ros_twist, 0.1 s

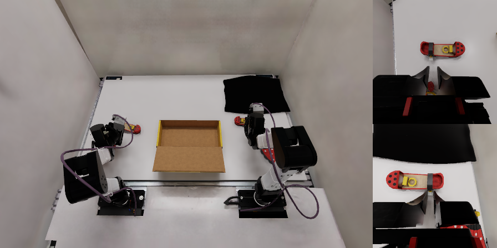R 366 -335 37, 82 -25 -52, -14 -96 24, 12. L 314 374 58, 87 -2 -49, -18 -94 -28, 24. Camera -209 2 946, 54 2 -84, 1 -100 -2

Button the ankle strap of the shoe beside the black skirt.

right_twist: {linear: {x: 0.006, y: 0.007, z: 0.003}, angular: {x: 0.00, y: 0.00, z: 0.00}}
right_gripper: {position: 0.000}
left_twist: {linear: {x: 0.000, y: 0.000, z: 0.000}, angular: {x: 0.00, y: 0.00, z: 0.00}}
left_gripper: {position: 0.024}
